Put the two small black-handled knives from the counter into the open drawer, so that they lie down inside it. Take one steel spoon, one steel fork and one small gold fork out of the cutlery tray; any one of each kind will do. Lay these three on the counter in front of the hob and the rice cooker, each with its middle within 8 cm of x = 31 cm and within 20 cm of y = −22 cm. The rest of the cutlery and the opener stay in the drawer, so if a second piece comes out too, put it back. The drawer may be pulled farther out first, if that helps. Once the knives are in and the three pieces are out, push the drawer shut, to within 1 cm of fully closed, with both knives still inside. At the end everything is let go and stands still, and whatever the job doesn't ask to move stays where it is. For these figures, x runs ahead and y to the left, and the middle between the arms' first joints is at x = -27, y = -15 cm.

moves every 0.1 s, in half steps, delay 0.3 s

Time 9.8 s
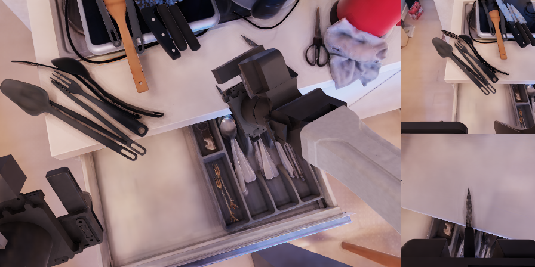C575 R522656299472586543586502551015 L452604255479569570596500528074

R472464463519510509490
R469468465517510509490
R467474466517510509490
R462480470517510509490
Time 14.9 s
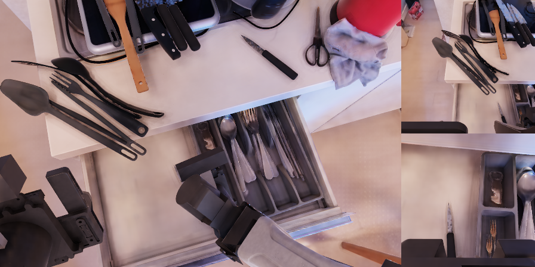C575 R504679265476581553593503538015 L452604255479569570596500528074

R506512499497494508500
R497518495499494506500
R499524494497494504500
R504528490496494501500
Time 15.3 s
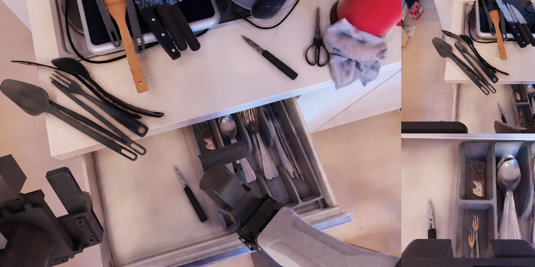C575 R511681267477583550594506533011 L452604255479569570596500528074

R506522491496494501500
R504520490498494502500
R503520492
R504522490
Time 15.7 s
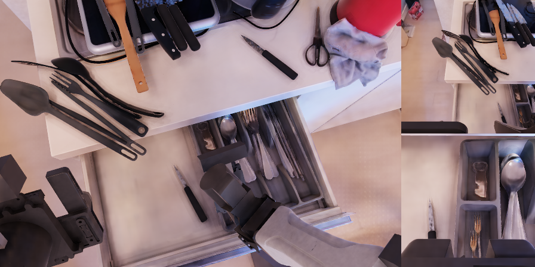C575 R510683267475583550594508534011 L452604255479569570596500528074

R506522491
R506516491
R506510491
R506506491
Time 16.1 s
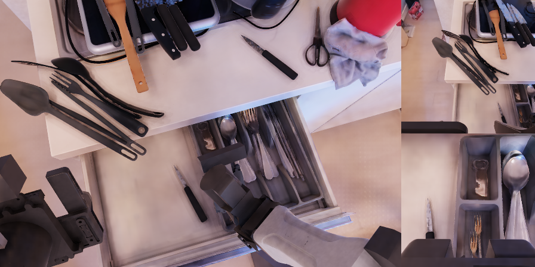C575 R510686267475583550594508534011 L452604255479569570596500528074

R506504491
R508506491496496499500
R508506489496496499500
R506504491
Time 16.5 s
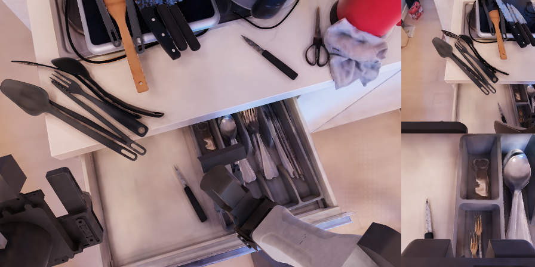C575 R510687267474582551594508534011 L452604255479569570596500528074

R503504492
hold
hold
hold
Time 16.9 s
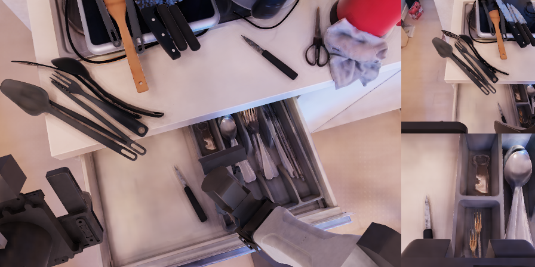C575 R511688266474583549593508535011 L452604255479569570596500528074

hold
R504504499498500498500
R505510497
R507514493497500495500
R509518491497500495500
R509518491497500495500
R508516491497500495500
